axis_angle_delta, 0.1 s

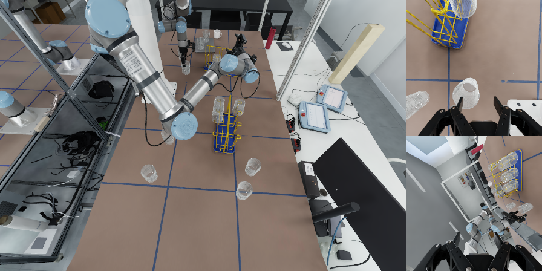R 527 -84 489, -27 96 5, -49 -10 -86, 88. L 186 257 121, 1 6 -100, -2 -100 -6, 79. Camera 403 -1122 1004, -2 57 -82, 100 5 1

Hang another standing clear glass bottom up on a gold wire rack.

right position: 0.0 0.0 0.0; gripper: 8.8
left position: 0.0 0.0 -0.6; rotation: 0.06 0.12 0.99 0.1; gripper: 3.9
